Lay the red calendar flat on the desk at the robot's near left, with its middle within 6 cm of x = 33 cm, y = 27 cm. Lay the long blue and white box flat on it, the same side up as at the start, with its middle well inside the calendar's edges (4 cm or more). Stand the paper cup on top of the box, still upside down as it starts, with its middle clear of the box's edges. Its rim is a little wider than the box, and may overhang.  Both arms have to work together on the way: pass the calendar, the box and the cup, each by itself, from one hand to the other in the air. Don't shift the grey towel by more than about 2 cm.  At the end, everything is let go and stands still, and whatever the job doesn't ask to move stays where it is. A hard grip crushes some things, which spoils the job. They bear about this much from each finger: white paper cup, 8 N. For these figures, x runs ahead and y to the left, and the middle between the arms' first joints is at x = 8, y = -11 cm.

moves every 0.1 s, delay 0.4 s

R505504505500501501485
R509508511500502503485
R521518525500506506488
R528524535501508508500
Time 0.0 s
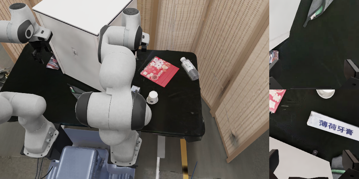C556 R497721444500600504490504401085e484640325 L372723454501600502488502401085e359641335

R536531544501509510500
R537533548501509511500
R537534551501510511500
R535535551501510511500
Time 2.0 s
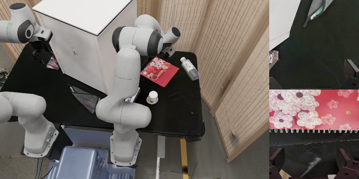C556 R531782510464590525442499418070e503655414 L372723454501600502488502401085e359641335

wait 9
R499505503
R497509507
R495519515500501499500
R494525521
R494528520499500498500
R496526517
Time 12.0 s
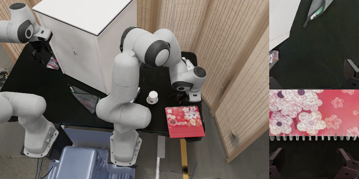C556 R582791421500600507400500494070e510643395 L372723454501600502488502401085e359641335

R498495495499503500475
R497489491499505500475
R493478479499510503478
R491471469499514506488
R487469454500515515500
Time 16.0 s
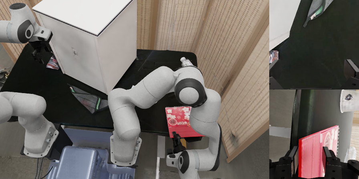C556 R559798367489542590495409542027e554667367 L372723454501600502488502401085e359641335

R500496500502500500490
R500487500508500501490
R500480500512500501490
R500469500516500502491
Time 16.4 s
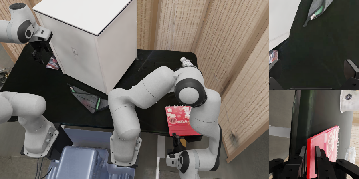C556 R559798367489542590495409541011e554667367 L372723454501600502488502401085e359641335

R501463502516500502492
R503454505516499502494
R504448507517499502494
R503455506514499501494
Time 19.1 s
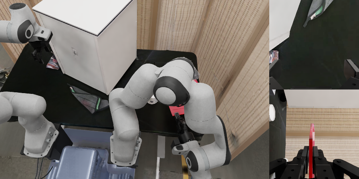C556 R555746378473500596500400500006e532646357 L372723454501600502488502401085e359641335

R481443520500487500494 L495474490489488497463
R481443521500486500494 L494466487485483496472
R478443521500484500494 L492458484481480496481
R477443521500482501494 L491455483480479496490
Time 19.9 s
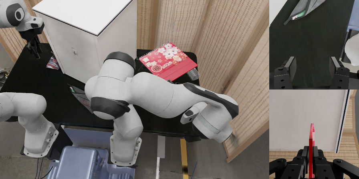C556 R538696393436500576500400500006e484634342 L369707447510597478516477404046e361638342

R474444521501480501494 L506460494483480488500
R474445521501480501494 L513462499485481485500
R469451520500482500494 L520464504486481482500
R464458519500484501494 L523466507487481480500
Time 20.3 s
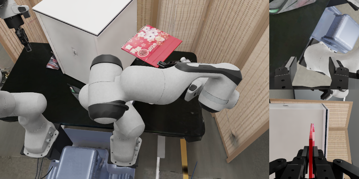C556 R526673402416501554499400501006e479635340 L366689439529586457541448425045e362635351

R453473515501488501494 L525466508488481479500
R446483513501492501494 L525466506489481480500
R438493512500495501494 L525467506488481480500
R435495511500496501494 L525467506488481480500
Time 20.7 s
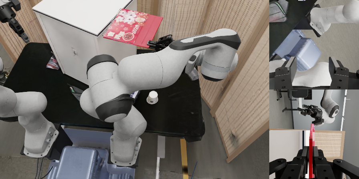C556 R511650410403501524499400501006e477636339 L373672439564561454543422455045e361633359

R434497512501496502494 L524468507488481479500
R435497512501496502494 L525468508489481480500
R439496512500496502494 L527472505490483483500
R443496511500496501494 L529477504492486486500
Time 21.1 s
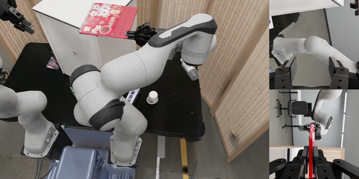C556 R486645414401502513498400501006e467640331 L383657442589531467526405480045e362634355

R458495509501497502494 L532487501495492492500
R471497507501498502494 L533494500497496496500
R489497504 L531498499
R497497501 L527499499
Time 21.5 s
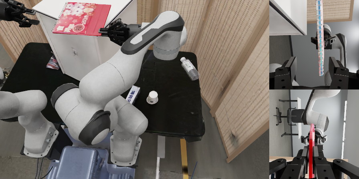C556 R463645418400502507498400501006e458647323 L392646444599506485506400496045e365636346

R501497500 L522501499
R501497500 L519500500
R501498501 L514500500500499500460
R501498501 L510500500500499500460
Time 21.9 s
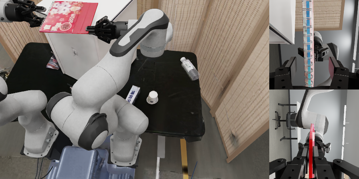C556 R452644420400501504499400500006e456650320 L405643444599500490500400500045e369640337

L504500500499499499460
L502500500499500499467
L501500501500500500476
L500500500500500500485
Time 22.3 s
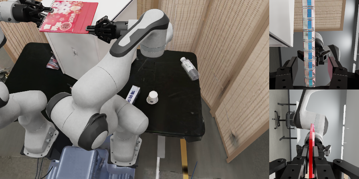C556 R452644420400501505499400500006e456650320 L412644444600501490501400499033e370641334

L500500501500500500491
L500500501500500500491
L500500501500500500491
hold
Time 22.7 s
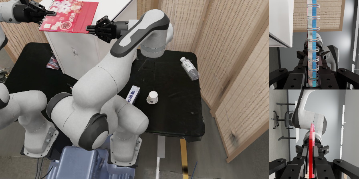C556 R453644420400500504500400500006e456650320 L413643443600500490500400500009e370642334

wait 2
R500500499500500500539
R500500499500500500539
R500500499500500500537
R500500499500500500528
R500500499500500500519
R500500500500500499510
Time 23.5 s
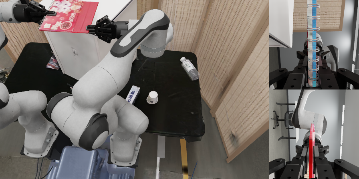C556 R453644420400500505500400500017e456650320 L413644444600500490500400500009e370641334

hold
hold
hold
hold
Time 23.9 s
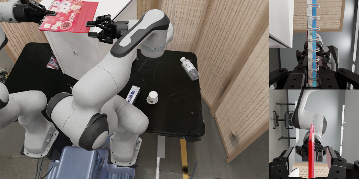C556 R453644420400500504500400500044e456650320 L413644444600500490500400500009e370641334

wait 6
R505500500
R511500499
R525500498 L498500499
R535501496502499499500 L496500499
R547508494508498493500 L482501499
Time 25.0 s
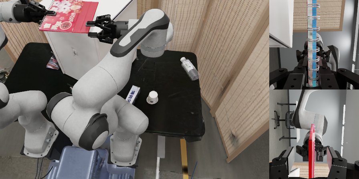C556 R453644420400501505499400500045e456650320 L413644444600500490500400500009e370641334

R553513493513497488500 L470501499
R555522491519495482500 L450501498
R554528490524493479500 L441501498
R545538491528489476540 L434502498
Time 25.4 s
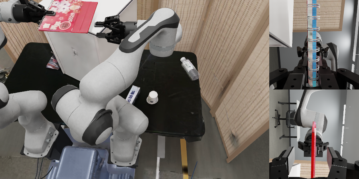C556 R464645419400502505498400496045e461645324 L411643443600500490500400500009e370641335

R538542493529487476540 L435502497
R527549494529483477537 L436502497
R522552495530481477528 L435501497
R517554498530479478519 L437505498501500501491
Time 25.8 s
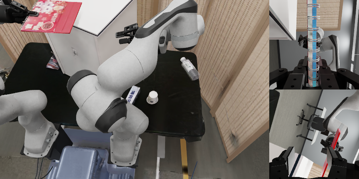C556 R488657416405532502470414459048e473639331 L387644443600499491499400500009e365638342

R515555500529479478510 L440510498501501502491
R511557506526475480500 L449524499501501505491
R508560512524471481500 L456536500501501507491
R503561519521468481500 L466550501501501508491
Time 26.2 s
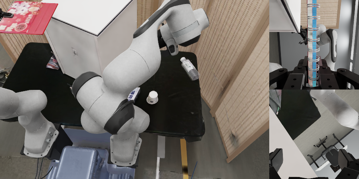C556 R498675415419558499464448422079e476639328 L363645442600499491500400500009e359635352

R502562522520468481500 L470556500501501509491
R500561521519467481500 L471560501502501510491
R500561520518467482500 L471559502502500511491
R497562520515466482500 L472559501501500510491
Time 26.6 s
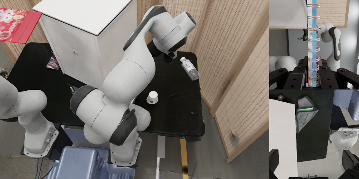C556 R502699418440580497492491401085e478643321 L342657441599507491507400500009e352633367

R495562519512466483500 L473559501502501510491
R493563519508465484500 L481561499502501510491
R493563520506465484500 L488563498501501510491
R494561517505472487500 L499564496502500509491
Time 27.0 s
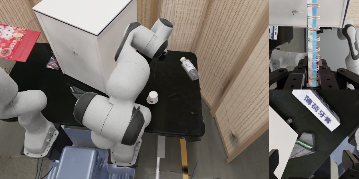C556 R503727428470595498550514414085e483642320 L328685442597523492523403499009e347634380

R494558513504479489500 L503566495502500509491
R498549507503488494500 L507566495502500509491
R498543505502494497500 L507566495501500509491
R500528503 L506566495501500509491
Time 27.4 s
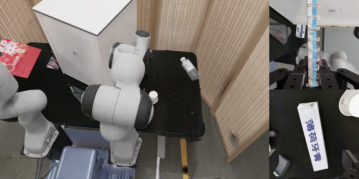C556 R499753436494600498587504451085e488638331 L322711441593537491537407497009e345635387

R500519501 L506567496502501509491
R500507501 L506560496502501508491
R499502500 L505553497501500507491
L503535499501500505491
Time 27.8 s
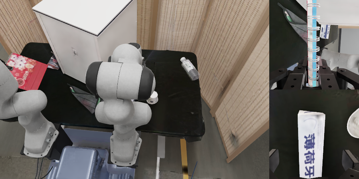C556 R499770437500600500592500462085e490633347 L324735439588547492547412496009e345636389

L502523499501500503491
L502508501
L501503500
hold
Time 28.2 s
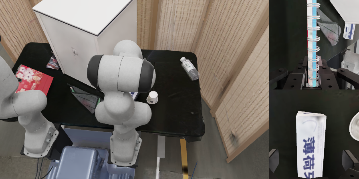C556 R499773438500600500593500462085e490632352 L325759437582557492557418495009e344638396

hold
hold
hold
hold
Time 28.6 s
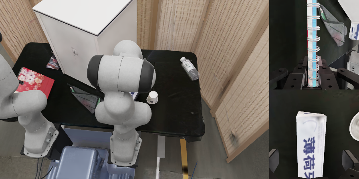C556 R499773438500600500592500462085e490632353 L326763437581558492558419495009e344639398

R500505500 L501503501
R500511501 L500506501
R500523501 L500513500
R501530502 L499519500
R501533502500499500500 L499520501500500500514
R500532503 L498518501500500500513
R500526503 L496512501500500500513
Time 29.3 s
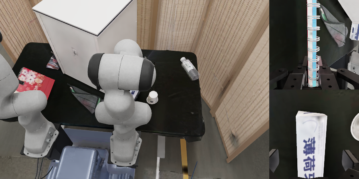C556 R499776437500600500592500462085e490632356 L326764437581559493558419495009e343639399

R500521502 L495509501500500500505
R501511502500500500460 L495508501500500500512
R500505501500500500460 L495509501500500500512
R500501501500500500460 L494513501500500500511
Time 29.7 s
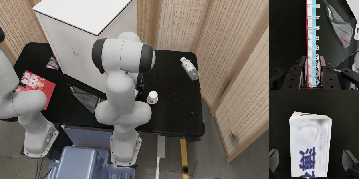C556 R499789438500600500593500463085e491633374 L326772437581559493558419495020e342642405

R500500501499500500460 L494514501
R500500501499500500460 L494516502
R500500501500500500460 L494516502
R500497501500500500460 L494517501
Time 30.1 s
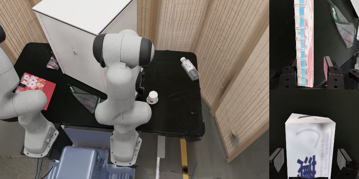C556 R499793438500600500593500463067e490635382 L324775438581559493558419495033e340645409

R500493500500500500460 L494517501
R499478501500500500460 L495518501
R498465500 L495519501
R495450501 L494517501
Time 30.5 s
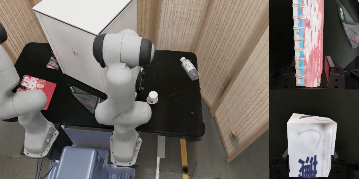C556 R499793438500600500593500463045e491635380 L321782438581559493558419495035e338649415

R492445501 L491515502
R492453502 L485509503
R495466502 L480505502
R498487500 L477499502
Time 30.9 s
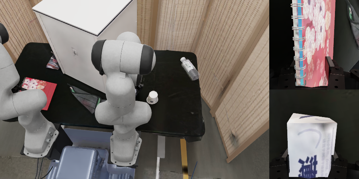C556 R498783439500600501593500463045e491633367 L320789438581559493558419495035e335654420

R499496500 L475496502
L473484502500501500526
L471473502500501500526
L469462502499501500523
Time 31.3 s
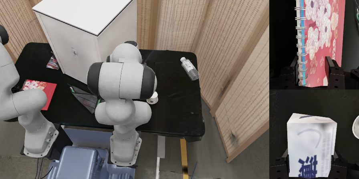C556 R495766440500600501593500463045e491633346 L313793439581559493559419495035e331659423

L469458502499500499514
L476468502499500499506
L483478501
L494492500
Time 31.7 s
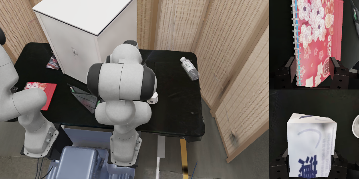C556 R495766440500600500593500463045e491633345 L302785440580559493559419494050e328659421

L499497500
hold
hold
hold
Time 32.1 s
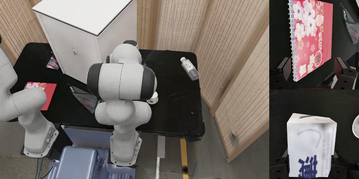C556 R495766440500600500593500463045e491633345 L293773441581559493558419494060e326657418

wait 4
R500493497500503500490 L503496499501502501500
R501485495500506500490 L507491498502504503500
R501467488500513500490 L518476497505507506525
R500456483500518500490 L527466496508510508525
R500444479500522500490 L536455493510513511522
R500440478500525500490 L539452492510515513514
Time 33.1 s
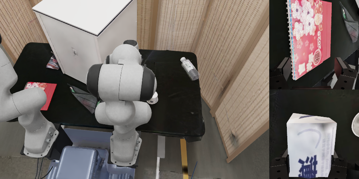C556 R495764439500600500592500460045e490634342 L293771441580559491559419493060e328655416

R497440475499526500490 L541450492510515513506
R492443473499526501490 L540450492511515513500
R483450469499525502490 L539451492511515513500
R477454466499525503490 L540451493510515513500
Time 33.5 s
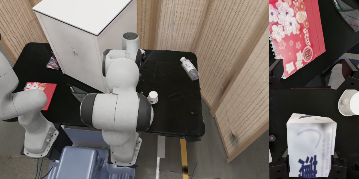C556 R496742431500600501573501432045e486645317 L307753439568572486566431470085e343640393

R470458463498525503490 L541452493510516512500
R468460463498525504490 L541453491510516511500
R464468469498522504490 L544459487510515508500
R461474475499519504490 L548463483509515506500
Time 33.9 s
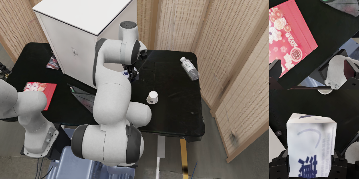C556 R490720419497600500542501409045e479659300 L324732436550585485567451444085e356635356

R455485484499514503490 L552470479508515503500
R453492491500510504490 L555472478508515501500
R450498496500508504490 L555473476508515500500
R450499497500508504490 L555473477508516500500
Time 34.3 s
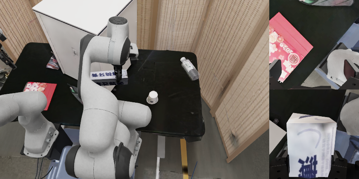C556 R477707406491600499513500401045e473671292 L340715432537592487557466425085e363643332

R455499497500507503490 L556473477508516500500
R461498497501506502490 L556473477508516499500
R475499499501504502490 L556473477508515499500
R484499500 L556472477508515500500
